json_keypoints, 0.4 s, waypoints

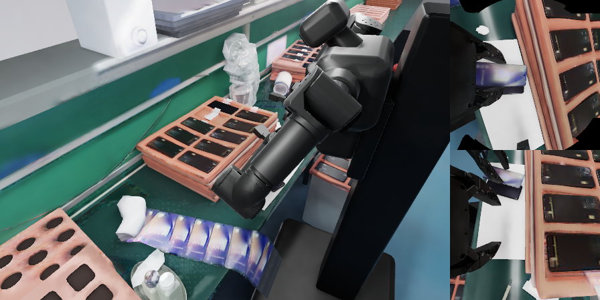R 198 -205 78, 16 19 -97, -11 -97 -21, 96. L 212 10 46, 37 -15 -92, -38 -92 0, 69. Camera -60 831 839, 37 -69 -62, -88 -47 0
{"right": {"points": [178.1, -228.2, 193.8, 203.8, -148.7, 89.9, 191.3, -261.9, 65.4]}, "left": {"points": [167.4, 28.2, 156.1, 194.7, -30.9, 46.0, 228.6, 50.9, 46.1]}}

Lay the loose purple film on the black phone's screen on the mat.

{"right": {"points": [178.0, -228.2, 193.9, 203.8, -148.8, 90.0, 191.1, -261.5, 65.5]}, "left": {"points": [167.1, 23.1, 148.9, 196.5, -31.2, 38.9, 226.9, 40.6, 39.1]}}
